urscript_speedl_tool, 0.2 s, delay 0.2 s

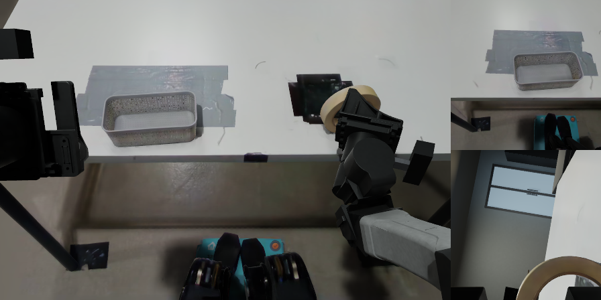R 219 513 479, 39 -10 92, 17 98 4, 20. L -224 386 270, 3 66 75, 100 -3 -1, 74. Camera 611, -2 81 58, 100 2 0

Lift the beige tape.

speedl(in_tool([0.001, 0.001, -0.002, -0.03, 0.02, -0.01]), a=5) # right
rq_move(255) # right
speedl(in_tool([0.000, 0.000, 0.000, 0.00, 0.00, 0.00]), a=5) # left
rq_move(0) # left
